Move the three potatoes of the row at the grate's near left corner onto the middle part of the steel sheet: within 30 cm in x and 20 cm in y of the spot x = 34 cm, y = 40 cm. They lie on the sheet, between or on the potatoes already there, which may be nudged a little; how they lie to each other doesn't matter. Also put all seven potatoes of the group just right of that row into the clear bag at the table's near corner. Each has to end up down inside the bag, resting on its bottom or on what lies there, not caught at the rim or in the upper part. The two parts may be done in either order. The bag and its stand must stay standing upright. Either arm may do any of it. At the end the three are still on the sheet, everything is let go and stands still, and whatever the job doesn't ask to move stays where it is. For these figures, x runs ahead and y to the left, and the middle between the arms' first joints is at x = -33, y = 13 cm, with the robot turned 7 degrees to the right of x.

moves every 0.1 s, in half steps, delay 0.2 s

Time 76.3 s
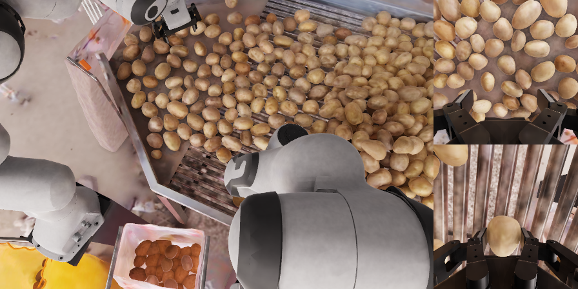C568 R546741316500600500474500404044e536584255 L477705423508599513408513462085e411590330

R501502496
R502502494
R501470496
R501440496
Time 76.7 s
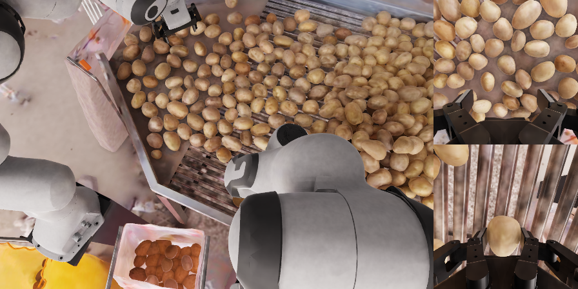C568 R546741316500600500474500403044e536584255 L477705423508599513408513462085e411590330

R489390491
R472346490
R422340475502500504490
R379354458502498504490
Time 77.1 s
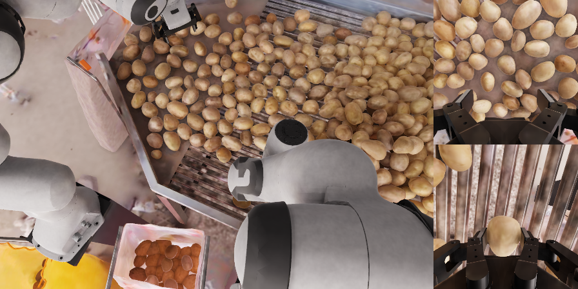C568 R547736316503600497474498403044e538583249 L477705423508599513408513462085e411590330

R341398439502496501490
R321440422498494499490
R318470415496494499490
R321484415493494499490
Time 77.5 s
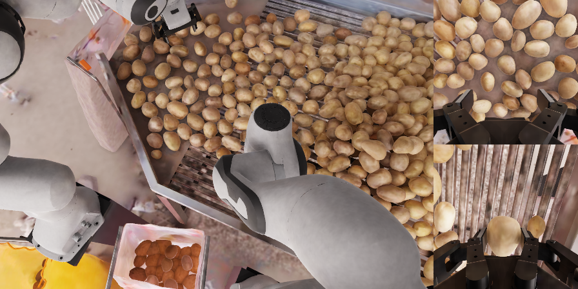C568 R530718313503600497476498403044e542580228 L477705423508599513408513462085e411590330

R328492413493494499490
R335494411493496496490
R343502402491496495490e464500499
R351508395488494493490
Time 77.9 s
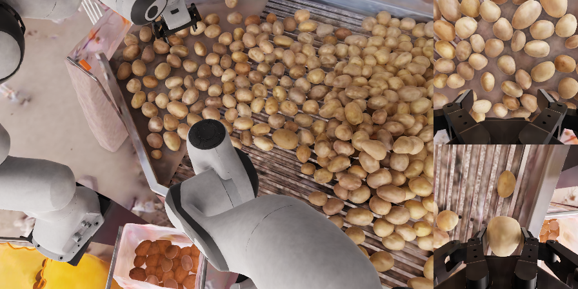C568 R502717302505600495481496402044e540580223 L477705423508599513408513462085e411590330

R361518383488492490490
R370526375486492489490
R382538367487494487490
R392548364487494487490
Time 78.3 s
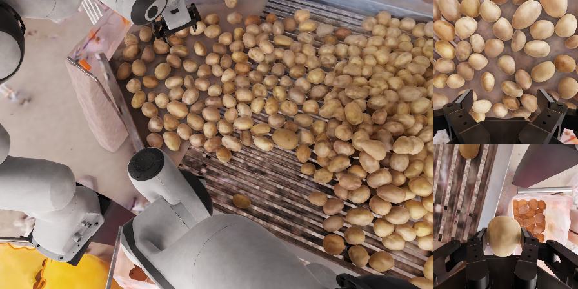C568 R479719285510599492486494401044e534580225 L477705423508599513408513462085e411590330

R407572380486498489490
R420594396488500490490
R442622432491504495490
R461642460493508496490
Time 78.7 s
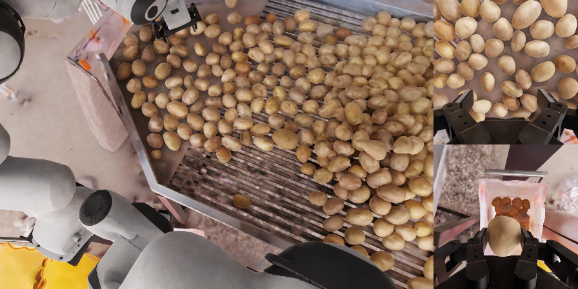C568 R463727264518598489491491401044e523581232 L477705423508599513408513462085e411590330

R477652481496508499490
R485654493496510499490
R487644500497508500490
R487632503498506499490
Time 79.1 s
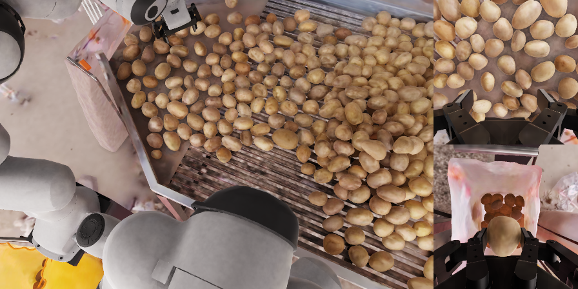C568 R459747256519597487489489401044e506588246 L477705423508599513408513462085e411590330

R483618504
R481608508
R478604508e423592537
R480604509
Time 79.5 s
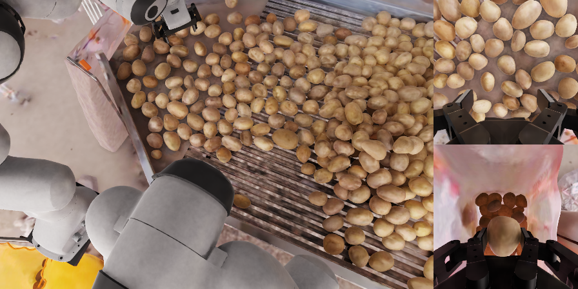C568 R460767255521597485486487402044e489602258 L477705423508599513408513462085e411590330

R480610509
R479616506
R478620505
R476624504
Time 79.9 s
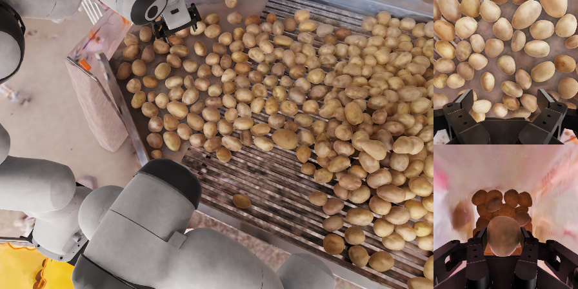C568 R460784254521596485486487402044e478617263 L477705423508599513408513462085e411590330

R475626502503502505490
R473624504502502507490
R472610506502502507490
R471596507502502507490
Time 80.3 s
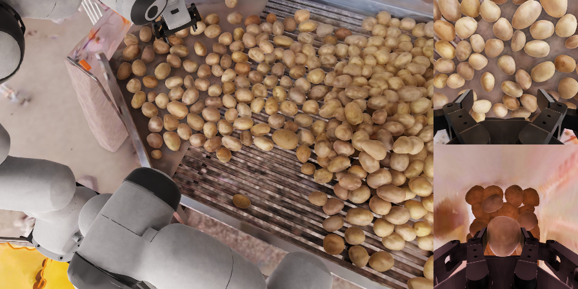C568 R460802252522596484486487402044e469634264 L477705423508599513408513462085e411590330

R467560512503502505490
R466528516503502505490
R465502518503502505490
R465488518502502507490
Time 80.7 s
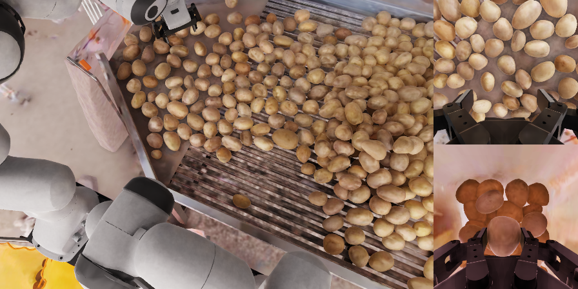C568 R461817251522596484486487402044e464649264 L477705423508599513408513462085e411590330

R469482516503502505518
R473482514503502505518
R477482512502502504518
R485484509500502503512
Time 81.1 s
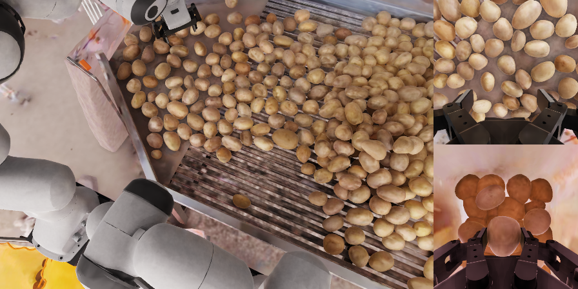C568 R459819252521597485486487402047e464651264 L477705423508599513408513462085e411590330

R493488505
R502492501
R508496496
R509498495
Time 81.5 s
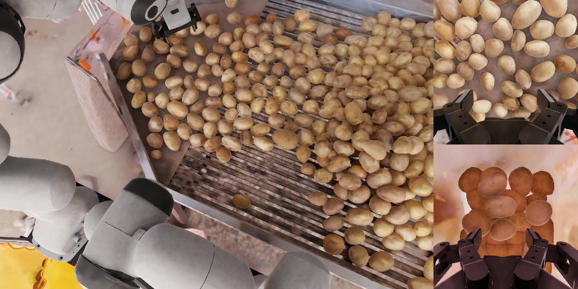C568 R456817253519597486486488402062e464650264 L477705423508599513408513462085e411590330

R508498496
R505498497
hold
hold
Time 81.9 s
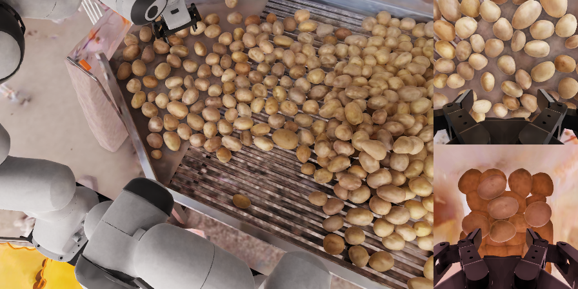C568 R457817253519597485486488402062e464650264 L477705423508599513408513462085e411590330

hold
hold
R499466502
R501434506
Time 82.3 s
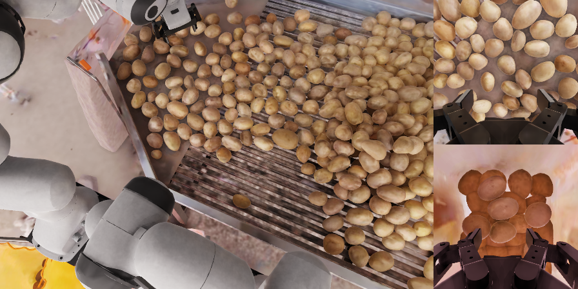C568 R457817253519597485485488402062e465649265 L477705423508599513408513462085e411590330

R502392510500498500490
R504360511501498498490
R507340514501498498488
R511330512500496497495
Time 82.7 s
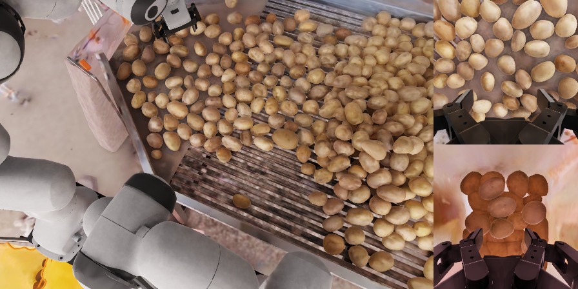C568 R456809254518597485484488402056e467642265 L477705423508599513408513462085e411590330

R512328510500496497495
R514330509
R515332507
R515334507
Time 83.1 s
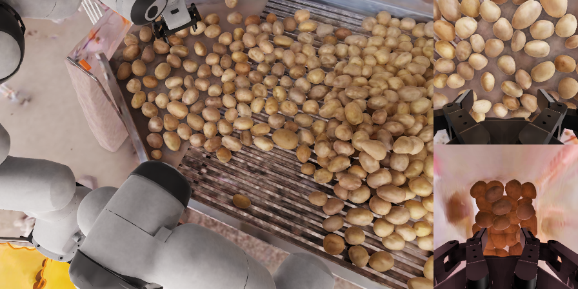C568 R455787255519597485484488402046e476620264 L477705423508599513408513462085e411590330

R515326507503498500500
R512318507
R517304514510498500500
R519294521513498500500
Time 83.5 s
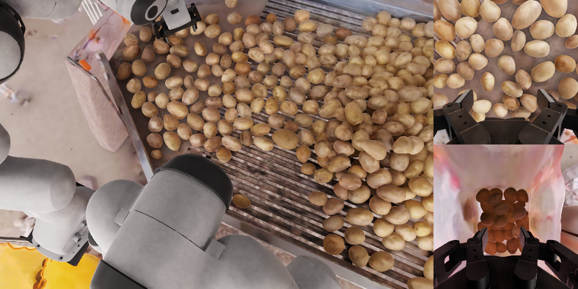C568 R456763256520597485484488402045e493600258 L477705423508599513408513462085e411590330

R544308554515502504500
R568326582514504509500
R595366614513506513500
R613400634509508515500
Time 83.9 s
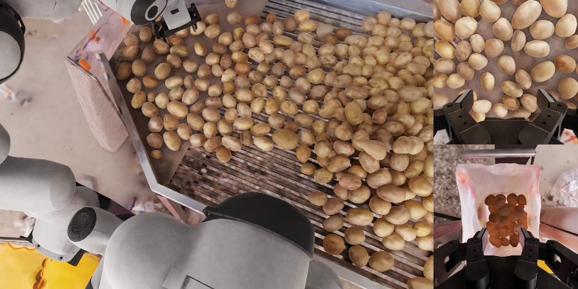C568 R458735261520597489482493402045e513584241 L477705423508599513408513462085e411590330

R628430637504510517506
R633450631499510517506
R646464612497512516505
R654474596496514515500
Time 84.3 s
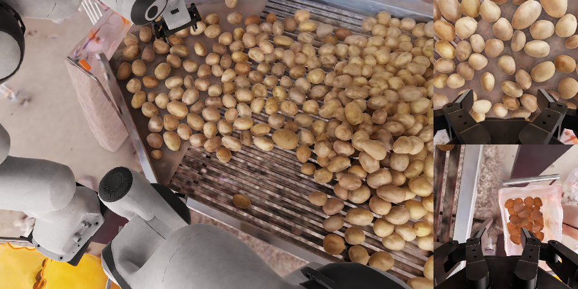C568 R475720282514599493477497403049e531580225 L477705423508599513408513462085e411590330

R666486569494514511500
R675496548492514506500
R663518528492514506500
R648538515493512505500
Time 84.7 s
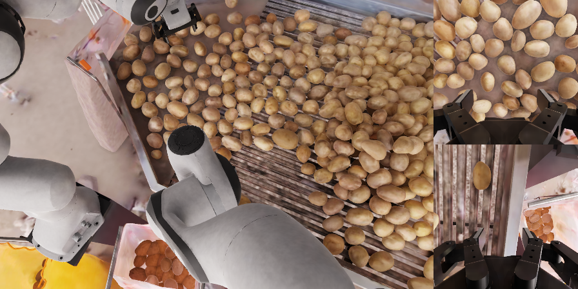C568 R500717297506599489467492406052e538580222 L477705423508599513408513462085e411590330

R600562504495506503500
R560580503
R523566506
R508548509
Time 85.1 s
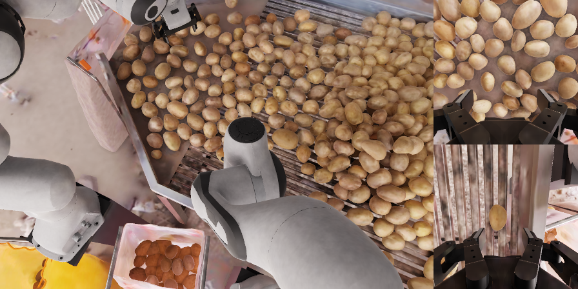C568 R522721298502599484459487410052e541580222 L477705423508599513408513462085e411590330

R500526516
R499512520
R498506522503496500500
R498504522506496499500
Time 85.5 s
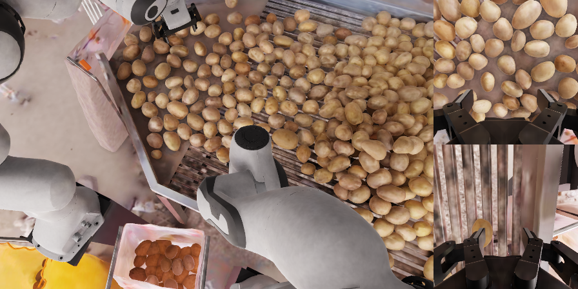C568 R524728296502598483458485410052e539580229 L477705423508599513408513462085e411590330

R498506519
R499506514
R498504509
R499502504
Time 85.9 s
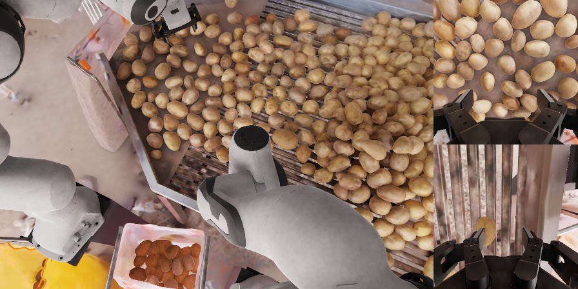C568 R524728298503599485460487409052e539580229 L477705423508599513408513462085e411590330

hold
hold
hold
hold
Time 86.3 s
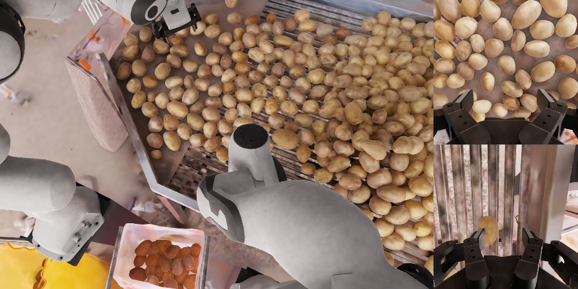C568 R524728299503599485460487409052e539580231 L477705423508599513408513462085e411590330

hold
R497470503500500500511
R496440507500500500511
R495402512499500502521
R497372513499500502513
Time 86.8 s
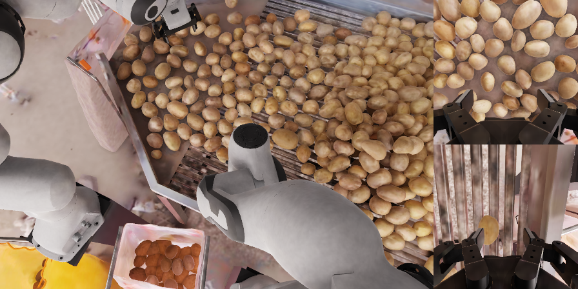C568 R524728299503599485460487409059e539580230 L477705423508599513408513462085e411590330

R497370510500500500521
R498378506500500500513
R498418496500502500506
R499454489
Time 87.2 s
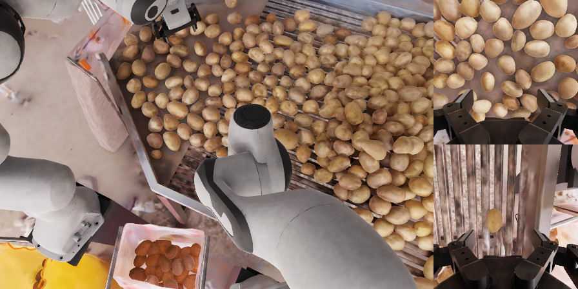C568 R524713303503599485461487409082e542580220 L477705423508599513408513462085e411590330

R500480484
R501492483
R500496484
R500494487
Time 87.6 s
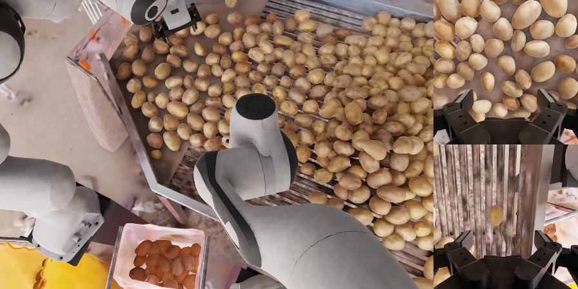C568 R524705304502599486461488409085e545581213 L477705423508599513408513462085e411590330

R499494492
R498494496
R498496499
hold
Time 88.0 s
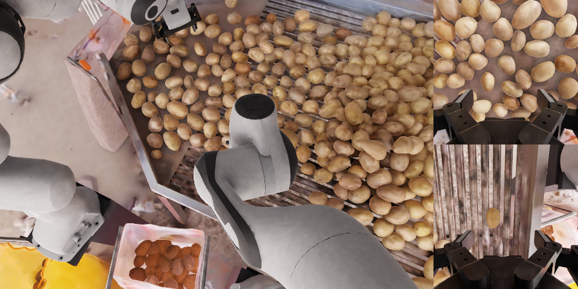C568 R524705302502599484460486409085e545581212 L477705423508599513408513462085e411590330

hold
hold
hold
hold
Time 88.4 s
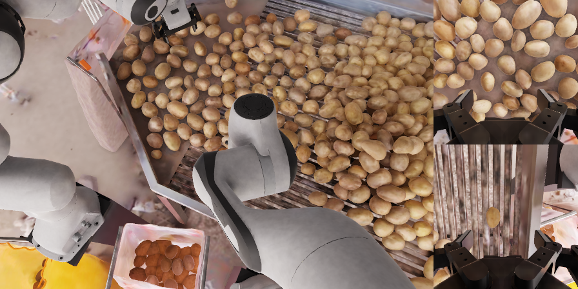C568 R523704302503599484460487409085e545582212 L477705423508599513408513462085e411590330

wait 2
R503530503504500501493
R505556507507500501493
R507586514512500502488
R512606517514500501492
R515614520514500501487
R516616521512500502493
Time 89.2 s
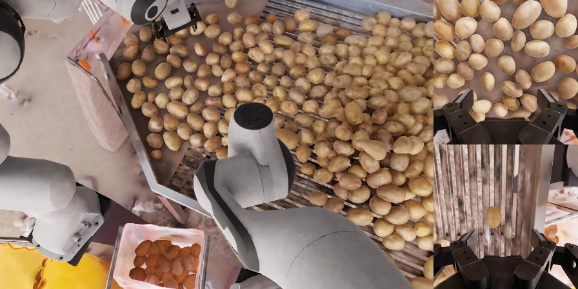C568 R523711303502599488460490409073e544581215 L477705423508599513408513462085e411590330

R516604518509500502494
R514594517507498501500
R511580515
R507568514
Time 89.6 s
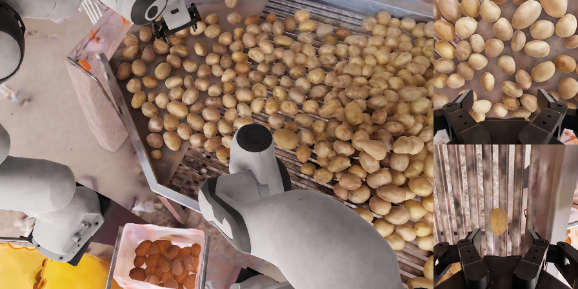C568 R524726303501600494459495409062e540580228 L477705423508599513408513462085e411590330

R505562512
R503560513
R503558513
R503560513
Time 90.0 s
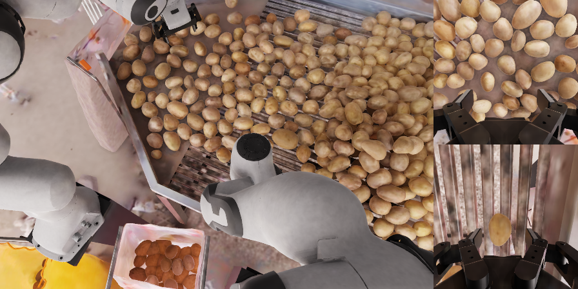C568 R525735303501600495460496409061e536581240 L477705423508599513408513462085e411590330

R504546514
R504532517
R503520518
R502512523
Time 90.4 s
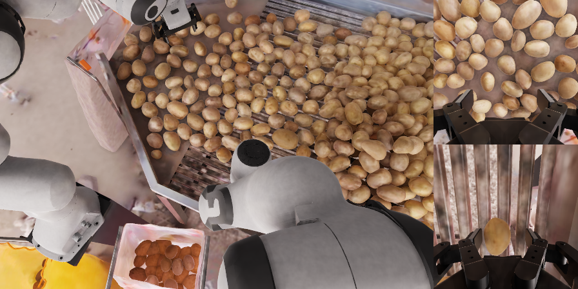C568 R525741302501600495460495409061e533582248 L477705423508599513408513462085e411590330

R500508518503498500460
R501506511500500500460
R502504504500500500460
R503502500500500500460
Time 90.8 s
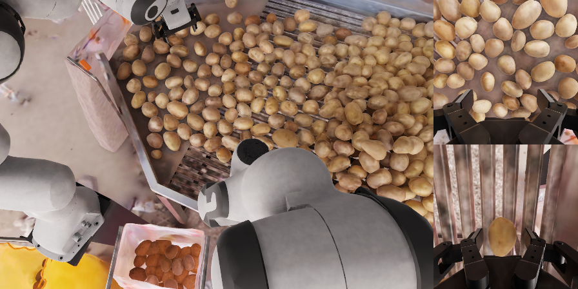C568 R525743305501600496460496408053e532583252 L477705423508599513408513462085e411590330

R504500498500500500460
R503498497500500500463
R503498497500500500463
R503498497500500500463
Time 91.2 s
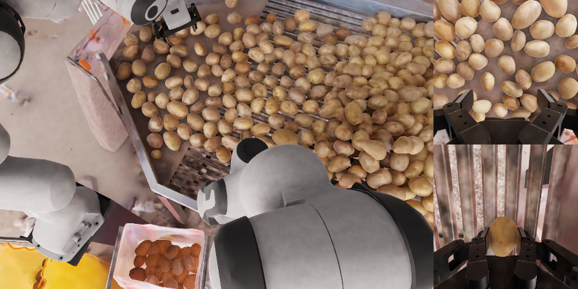C568 R525743305501600496461496408037e531584253 L477705423508599513408513462085e411590330

R503498497
R503498497
R503498497
R501498496
R501498496
R501498496
R501498496
R501498496
R501498496
R501498496
R501498496
R500498497
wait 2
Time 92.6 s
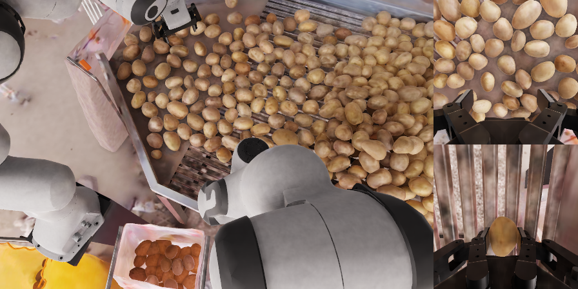C568 R525743305501600496461496408037e531584252 L477705423508599513408513462085e411590330

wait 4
R497468503
R499436504
R487386503
R473346501
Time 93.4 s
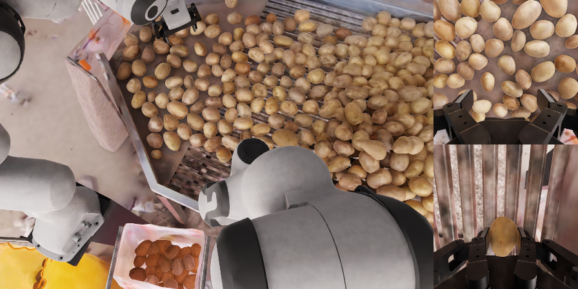C568 R526742305501600496462496408037e533583249 L477705423508599513408513462085e411590330

R425346490500500500490
R383360479501496498490
R342406463499490494490
R317448448496488492490
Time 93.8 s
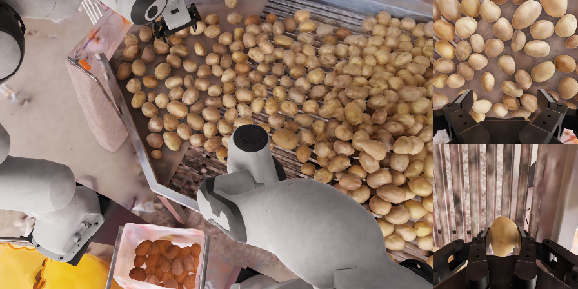C568 R521725305501600494463495407037e540580231 L477705423508599513408513462085e411590330

R317486427492486491490
R322508414489486488490
R339524393487488487490
R352536378486488486490
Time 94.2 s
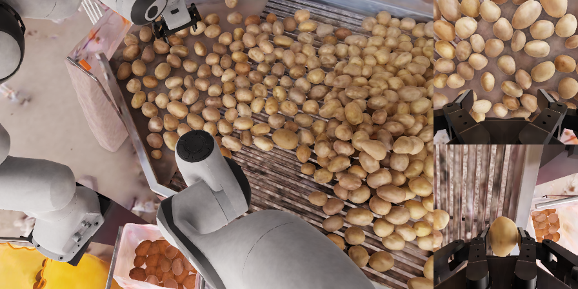C568 R496716296505600496472498404037e541580220 L477705423508599513408513462085e411590330

R369548364483488486490
R381558355483488486490
R397582364483490486490
R408602375485492487490
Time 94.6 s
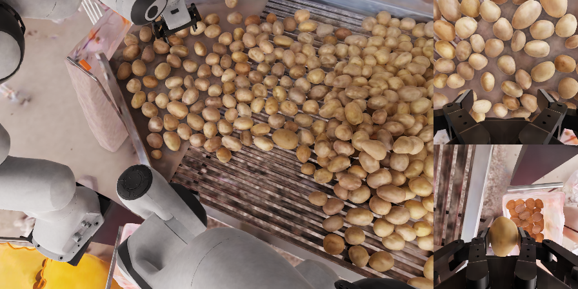C568 R477720278512599494482496402037e535580224 L477705423508599513408513462085e411590330

R426632411486498491490
R441656436487502494490
R458670463487506497490
R468676476490506497490e334596661
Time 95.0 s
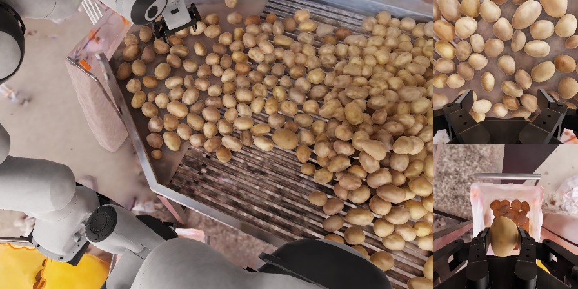C568 R467732260518598491488493401037e522582233 L477705423508599513408513462085e411590330

R473670486491506498490e345608644
R473660488491508498490
R474650494493508499490
R474640497496506499490
